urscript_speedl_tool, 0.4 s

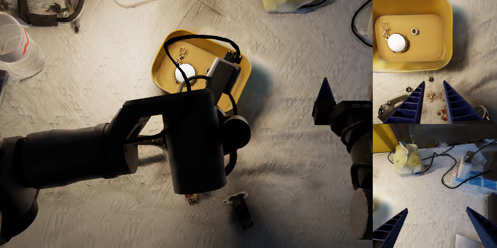R 283 921 218, 0 58 81, 100 0 0, 103. L 34 956 151, 12 96 25, 91 0 -42, 36. Camera 1011, 0 99 16, 100 0 0

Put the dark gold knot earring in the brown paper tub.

speedl(in_tool([0.000, 0.000, 0.000, 0.00, 0.00, 0.00]), a=5) # right
rq_move(0) # right
speedl(in_tool([-0.028, -0.018, 0.046, 0.03, -0.18, -0.05]), a=5) # left
rq_move(166) # left
